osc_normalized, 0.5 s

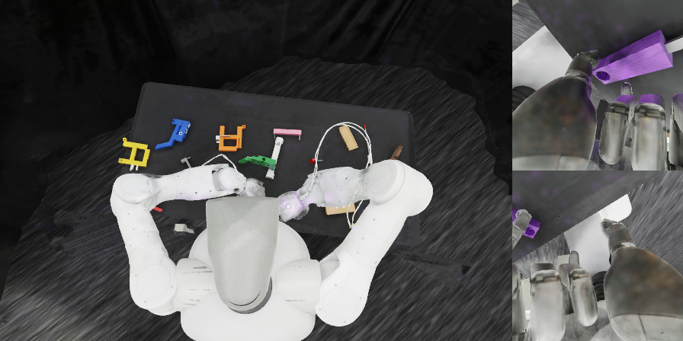R 229 -132 107, -1 1 -100, 18 -98 -1, 52, tips -51 -66 201, -49 -128 202, -24 -78 98, -3 -82 92, 18 -87 80. L 284 -11 28, -17 -3 -98, 20 -98 0, 52, tips -50 63 200, -49 125 200, -25 75 101, -5 78 96, 15 80 86. Camera 42 -27 1288, 30 1 -96, 2 -100 -1

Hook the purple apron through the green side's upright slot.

[0.000, 0.000, 0.000, 0.000, 0.000, 0.000, -0.15, 0.000, 0.000, 0.000, 0.000, 0.000, 0.000, 0.000, 0.000, 0.000, 0.000, 0.000, 0.000, 0.000, 0.000, 0.000, -0.013, -0.013, -0.070, -0.011, -0.001, 0.001, 0.18, 0.013, 0.029, -0.005, 0.007, -0.021, -0.003, 0.000, 0.000, 0.000, 0.000, 0.000, 0.000, 0.000, 0.000, 0.000]
